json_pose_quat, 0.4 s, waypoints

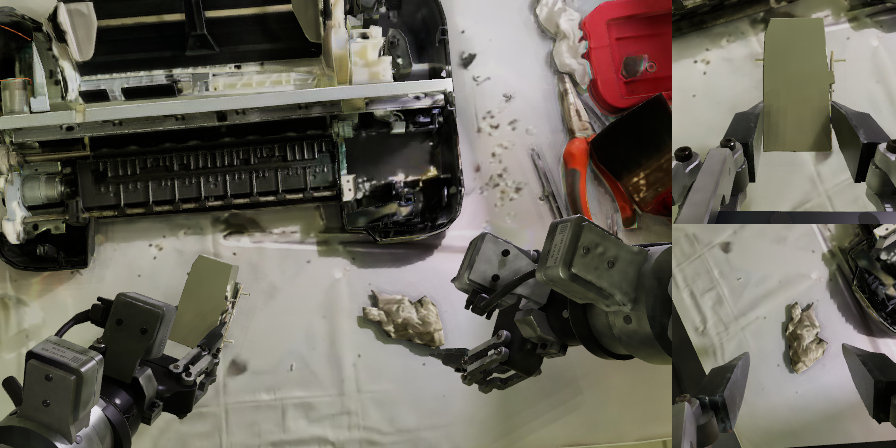R 320 -114 114, -1 46 -89, 93 -31 -17, 65. L 317 103 68, 45 -31 -84, -33 -93 17, 42. Camera 298 0 869, 13 -2 -99, 0 -100 2
{"right": {"position": [0.320, -0.114, 0.114], "rotation": [0.197, -0.800, -0.552, -0.127], "gripper": 0.065}, "left": {"position": [0.317, 0.103, 0.068], "rotation": [0.127, 0.948, -0.141, 0.255], "gripper": 0.042}}

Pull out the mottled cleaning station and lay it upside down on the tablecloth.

{"right": {"position": [0.319, -0.104, 0.090], "rotation": [0.130, -0.793, -0.584, -0.117], "gripper": 0.067}, "left": {"position": [0.317, 0.106, 0.041], "rotation": [0.056, 0.961, -0.165, 0.217], "gripper": 0.000}}
